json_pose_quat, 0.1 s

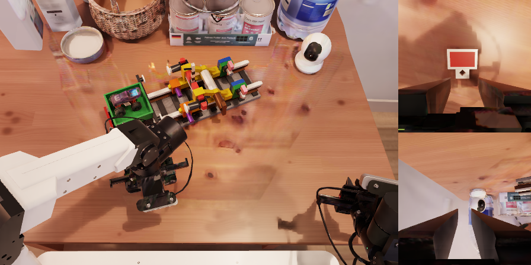R 212 -334 149, 80 -14 -58, 18 98 0, 16. L 236 88 44, 3 0 -100, 27 -96 1, 35. Camera 3 -4 784, 45 -2 -90, 2 -100 3
{"right": {"position": [0.212, -0.334, 0.149], "rotation": [0.455, 0.079, 0.886, -0.040], "gripper": 0.016}, "left": {"position": [0.236, 0.088, 0.044], "rotation": [0.004, 0.990, 0.137, 0.016], "gripper": 0.035}}

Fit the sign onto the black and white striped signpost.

{"right": {"gripper": 0.015}, "left": {"position": [0.230, 0.090, 0.039], "rotation": [-0.003, 0.991, 0.136, 0.003], "gripper": 0.036}}
